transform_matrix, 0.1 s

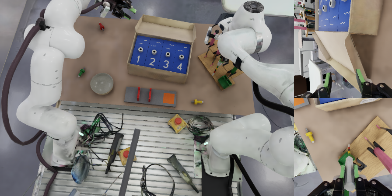R 366 -359 219, 1 0 -100, 98 -20 1, 19. L 655 115 152, -22 -84 -49, -12 52 -84, 50. Camera -248 -25 1162, 37 1 -93, 8 -100 1
right matrix: 0.204 0.979 0.006 0.366 0.979 -0.204 -0.005 -0.359 -0.003 0.007 -1.000 0.219; gripper: 0.019
left matrix: -0.968 -0.115 -0.225 0.655 0.133 0.523 -0.842 0.115 0.215 -0.844 -0.491 0.152; gripper: 0.050

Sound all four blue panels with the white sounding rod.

right matrix: 0.207 0.978 0.002 0.358 0.978 -0.207 -0.003 -0.349 -0.002 0.003 -1.000 0.255; gripper: 0.000
left matrix: -0.968 -0.115 -0.225 0.655 0.133 0.524 -0.841 0.115 0.215 -0.844 -0.492 0.152; gripper: 0.049
